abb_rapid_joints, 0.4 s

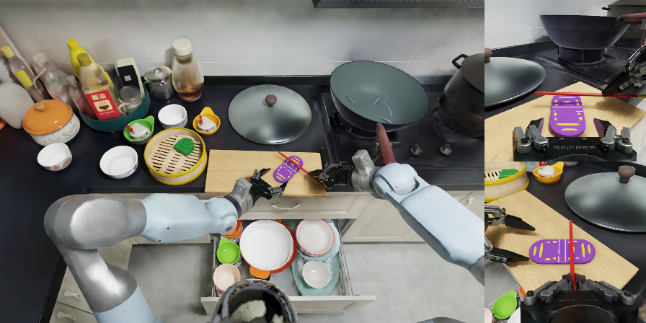R joints -76 -37 41 104 103 -19 -28, 545 -217 53, 51 55 -66, 73 -68 -1, 6. L joints 96 74 -66 -119 -138 -23 -15, 538 -107 50, 68 -63 -38, -68 -73 0, 75. Camera 2 18 891, 58 0 -82, 0 -100 0
T_ROB_R: MoveAbsJ [-75.9,-37.3,41.0,103.9,103.5,-18.8,-27.9], vmax, fine, tool0;
T_ROB_R: g_MoveTo 5.7;
T_ROB_L: MoveAbsJ [96.0,74.3,-66.1,-118.5,-138.5,-23.0,-14.7], vmax, fine, tool0;
T_ROB_L: g_MoveTo 75.3;

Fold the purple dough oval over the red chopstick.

T_ROB_R: MoveAbsJ [-77.5,-37.8,40.8,104.3,102.8,-18.3,-26.9], vmax, fine, tool0;
T_ROB_R: g_MoveTo 0.0;
T_ROB_L: MoveAbsJ [103.3,75.8,-68.7,-113.4,-134.8,-22.9,-17.3], vmax, fine, tool0;
T_ROB_L: g_MoveTo 35.1;
